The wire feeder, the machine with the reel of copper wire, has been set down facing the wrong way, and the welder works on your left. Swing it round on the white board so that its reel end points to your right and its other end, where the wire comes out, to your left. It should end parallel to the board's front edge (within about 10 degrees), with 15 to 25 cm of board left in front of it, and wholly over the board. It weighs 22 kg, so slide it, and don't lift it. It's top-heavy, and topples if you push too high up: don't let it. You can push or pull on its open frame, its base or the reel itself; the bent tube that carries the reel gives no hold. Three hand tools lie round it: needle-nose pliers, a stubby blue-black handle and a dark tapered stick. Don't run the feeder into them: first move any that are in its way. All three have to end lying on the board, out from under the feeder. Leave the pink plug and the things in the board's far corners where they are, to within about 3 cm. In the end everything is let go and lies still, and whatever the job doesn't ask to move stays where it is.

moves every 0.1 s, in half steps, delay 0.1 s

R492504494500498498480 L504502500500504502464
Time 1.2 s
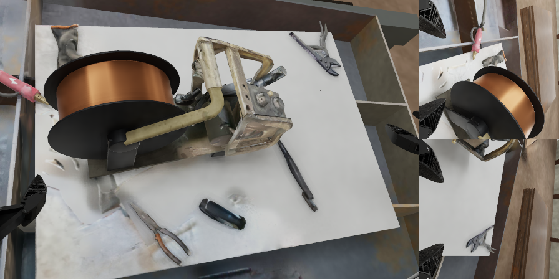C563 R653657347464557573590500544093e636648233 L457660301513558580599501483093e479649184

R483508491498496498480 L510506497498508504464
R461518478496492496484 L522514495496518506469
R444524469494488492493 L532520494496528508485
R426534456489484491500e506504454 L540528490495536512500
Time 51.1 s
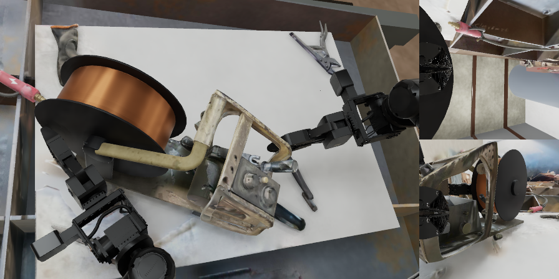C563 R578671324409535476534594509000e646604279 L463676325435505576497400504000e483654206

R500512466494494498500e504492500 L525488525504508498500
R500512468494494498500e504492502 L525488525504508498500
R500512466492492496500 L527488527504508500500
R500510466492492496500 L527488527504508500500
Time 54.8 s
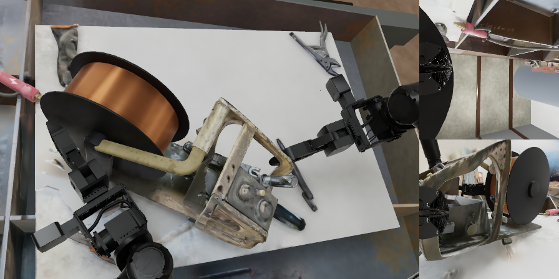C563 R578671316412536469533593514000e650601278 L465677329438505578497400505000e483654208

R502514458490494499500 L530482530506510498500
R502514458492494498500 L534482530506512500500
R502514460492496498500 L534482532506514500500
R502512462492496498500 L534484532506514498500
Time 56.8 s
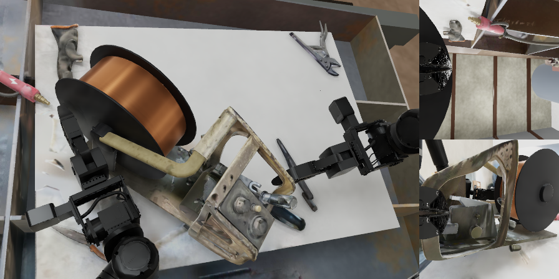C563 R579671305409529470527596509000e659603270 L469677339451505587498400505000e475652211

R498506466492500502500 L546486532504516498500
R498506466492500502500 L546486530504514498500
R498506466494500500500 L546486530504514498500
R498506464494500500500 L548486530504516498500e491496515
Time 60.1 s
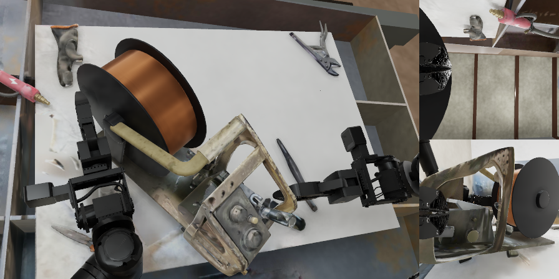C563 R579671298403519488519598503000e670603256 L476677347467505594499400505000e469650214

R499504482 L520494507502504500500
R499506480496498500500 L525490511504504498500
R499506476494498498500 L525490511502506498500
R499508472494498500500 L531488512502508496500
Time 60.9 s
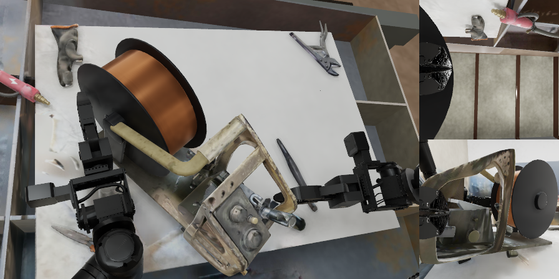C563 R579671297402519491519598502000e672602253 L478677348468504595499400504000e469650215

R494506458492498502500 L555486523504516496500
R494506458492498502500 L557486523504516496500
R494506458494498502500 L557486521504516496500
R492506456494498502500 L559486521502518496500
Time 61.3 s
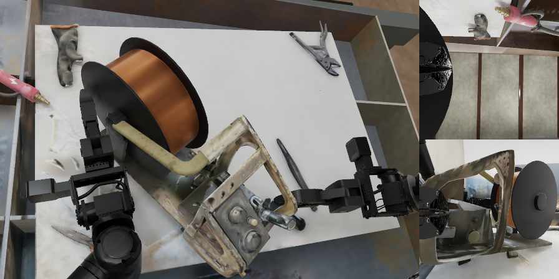C563 R580671295402517494517599502000e673602251 L479677350470504595499400504000e468649216

R492506456492500504500 L559486521502518496500
R492506456492500504500 L559486521504518496500
R492506456492498502500 L561486521504518496500
R490506456492498502500 L561486519504518496500e510504505
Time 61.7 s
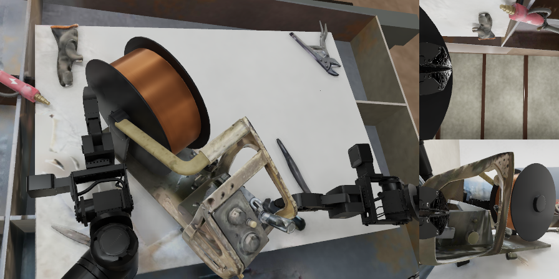C563 R579671294401515498515599501000e675601248 L481677352474505597499400504000e468649216

R490506456492498504500 L561486519504516498500e510504505
R490504456492498504500 L561486517504516496500
R490504454492498502500 L563486517502516496500
R490504454492498502500 L563486519502518496500
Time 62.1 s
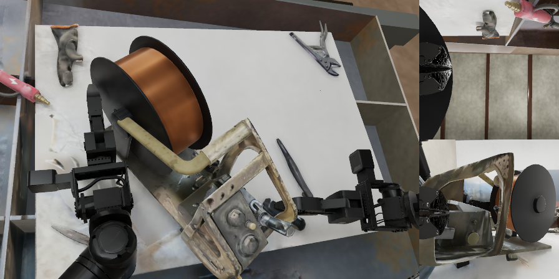C563 R579671292401514502514599501000e676601246 L483677353477505597499400505000e468649217

R488504455492498504500 L565486517504518496500
R488504455492498504500 L565488517504518496500
R488504455492498504500 L565488517504518496500
R488504455492498504500 L565488517502518496500
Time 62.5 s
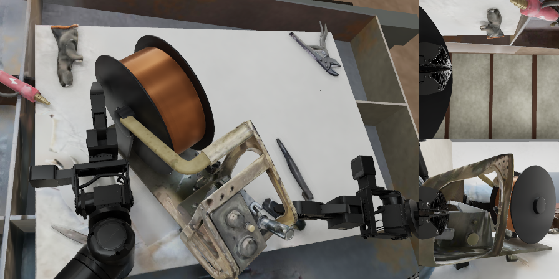C563 R579671291401512505512599500000e677600244 L485677355481504598499400504000e467649218

R488504455492498504500 L565488515502518496500
R488502455492498504500 L567488513504518496500
R488502455492498504500 L567488513504518498500
R486502455492498504500 L567488513502518498500
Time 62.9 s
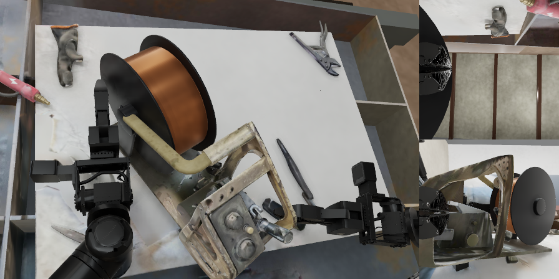C563 R579670289401510509510599500000e677600243 L487676357484504599499400504000e466648219

R486502455492498504500 L569488512502520496500
R486502455494498504500 L569488512502520496500
R486502455494498506500 L569488512502518496500
R486502455492498506500 L569490510504518496500
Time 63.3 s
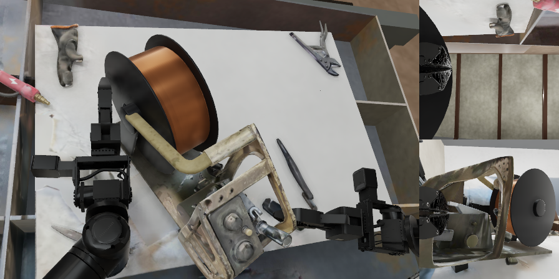C563 R578670288401508512508600500000e678599241 L489676358488505599500400505000e466648220

R486502455492498504500 L569490510504518496500
R486502455492498504500 L571490510502518496500
R484502455492498504500 L571490510502518496500
R484502455492498504500 L571490508502518496500
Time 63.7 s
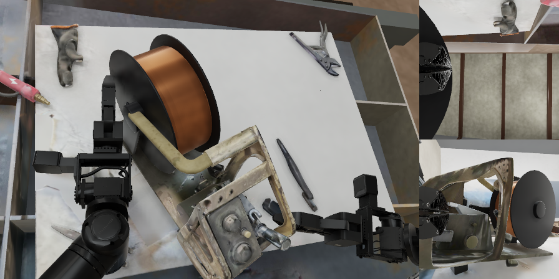C563 R578670286401506516506600500000e679599239 L491676360491504600500400504000e466647221

R484502455492498502500 L573490508502518496500
R484502455492498502500 L572490506502520496500
R484500455492498502500 L572490506502520496500
R484500455492498502500 L572490504502520496500e510504503
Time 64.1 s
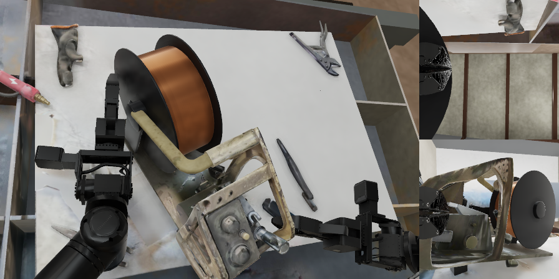C563 R577670285402506519506600500000e679598238 L493676361495504600500400504000e465647222

R484500455494498502500 L574490504502518496500e512504503
R484500457494498502500 L572490504502518494500
R482500455492498504500 L574490504502518494500
R482500457492498504500 L574490504502520496500
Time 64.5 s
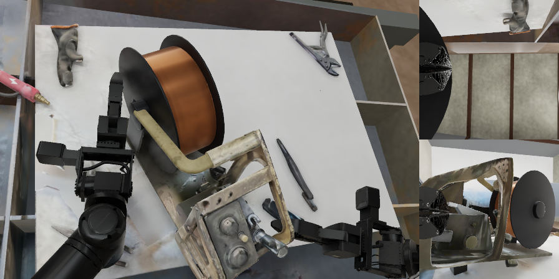C563 R577670283403506523506600499000e680598237 L496676363498505600500400505000e465647223

R482498457492498502500 L574490504502520496500
R500500500500500500500 L500500500500500500500
R500500500500500500500 L500500500500500500500
L500500496
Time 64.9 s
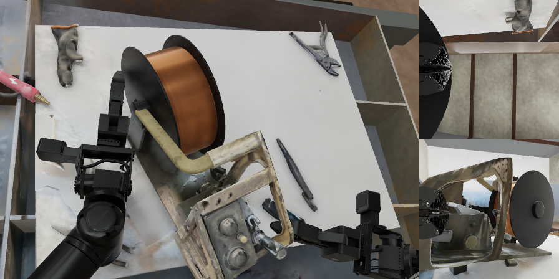C563 R577670283403506524506600499000e680597236 L496676363499504600500400504000e465647223

R498500496 L498498496
R500500494 L498498498
R500500494
R500500494
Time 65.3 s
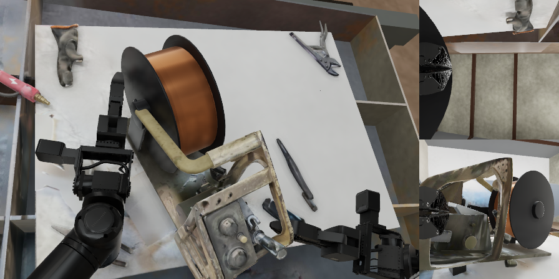C563 R576670283403506524507600500000e680597236 L496676362500504600499400504000e464647222

R500502496
R504500496498508500500 L498502494
R510496495496514502500 L497504488500498502500
R505498486494512502500 L514502491
R497500482496506502500 L530496498500502500500
R491502478 L538492502500506496500
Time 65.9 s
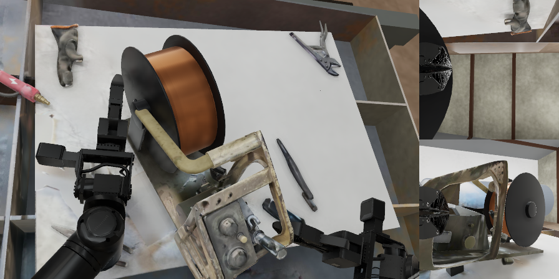C563 R578670283406506533506600498000e681596234 L497677361499505600500400505000e465647222

R489502473494498502500 L540490502502508496500
R486502469494496502500 L548488501502510496500
R484502465492496502500 L554486503504512496500
R484502463492496502500 L560486505504514496500
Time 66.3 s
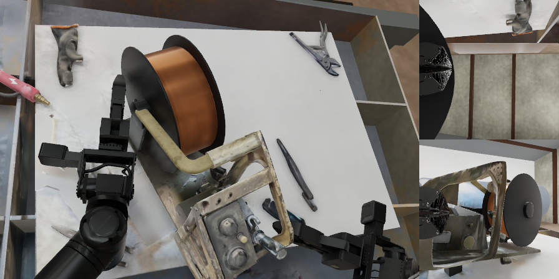C563 R578670283406506535506600498000e681596233 L497677361498505600500400505000e465647222

R484502461494496502500 L566486505502514496500
R482502459494496502500 L570486504502516494500
R482500459492496502500 L574486502504518494500
R482500459492496504500 L574486502504518496500
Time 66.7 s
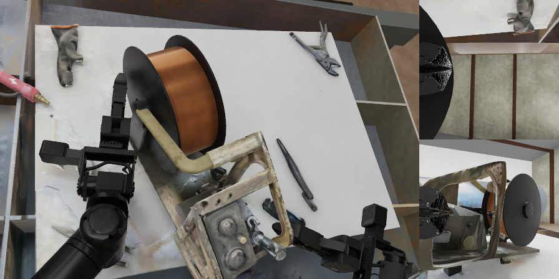C563 R577670282407507536506600498000e681596233 L498677362500505600500400505000e465647223

R482500461494498504500 L574486502502518496500
R482500461494498504500 L574486500502518496500
R482500461494498502500 L574488500502518496500e514506503
R480500463494498502500 L574488500502518496500e514506503
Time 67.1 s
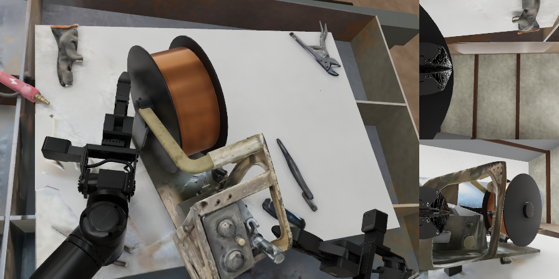C563 R577670281408506539506600498000e681596232 L500676363503505600501400505000e465647224

R480500463492498504500 L574488500502518494500
R480500463492498504500 L574488498504518494500
R480500463494498504500 L574490498504518494500
R500500500500500500500 L500500500500500500500
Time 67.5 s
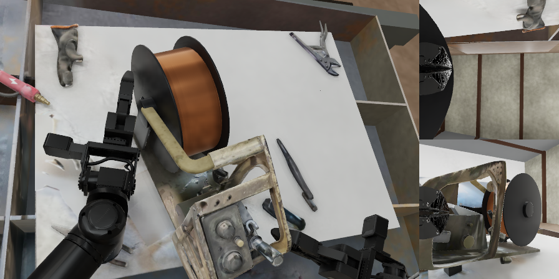C563 R577670280409506542506600498000e681596232 L501676364505504600500400504000e466647224

R500500500500500500500 L500500500500500500500
L500498496
R498500496 L498498496
hold
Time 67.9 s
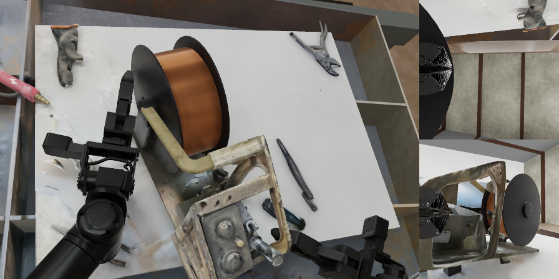C563 R577670280409506542506600498000e681596232 L501676364506504600500400504000e465647224

hold
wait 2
R498500494500482500500 L496490500
R499500490500464500500 L490480503498500502500
R497500490500458500500 L492474504
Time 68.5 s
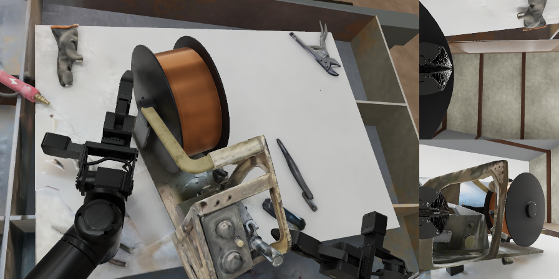C563 R577670279405506531506600498000e681596233 L501675364506505600500400505000e464646223

R494498492500458500500 L498470504
R491500484498474502500 L512476503
R491502476498490502500 L522486503502502498500
R490502466494494502500 L528492503502504498500
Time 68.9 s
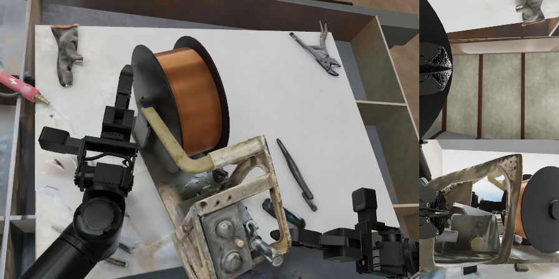C563 R576670278401506514506600500000e680598237 L502670364506505600500400505000e463646224

R488504459492494502500 L528492501502506498500
R488504455492494502500 L536492500502508498500
R485504449490492503500 L542490502502510498500
R483504447490492503500 L546490502502510498500
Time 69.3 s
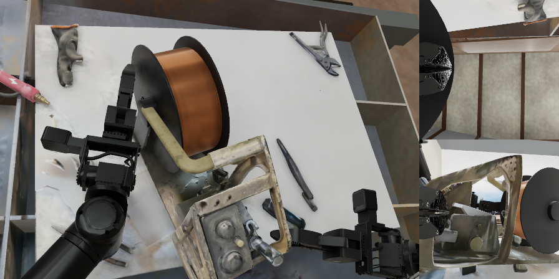C563 R576670278401506515506600500000e680598237 L502670365506504600500400504000e464646224

R483504445490494503500 L552490501502512496500e512506503
R485504447490494503500 L556490501502514496500
R485504449490496503500 L556490501502514496500
R488504453490496501500 L556492499502514498500
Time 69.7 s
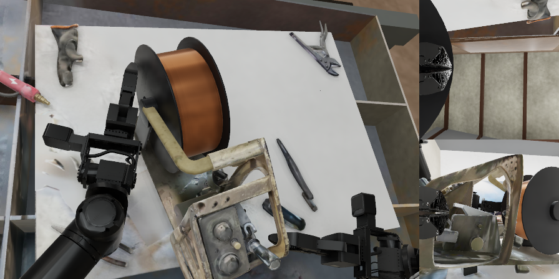C563 R575670276402505516505600500000e680598236 L503670366508504600500400504000e464646225

R486504453490496501500 L556492499502514498500
R486502453492496502500 L558492499500514496500
R486502453492498502500 L560492499500516496500
R486502453492498502500 L562492499502516498500
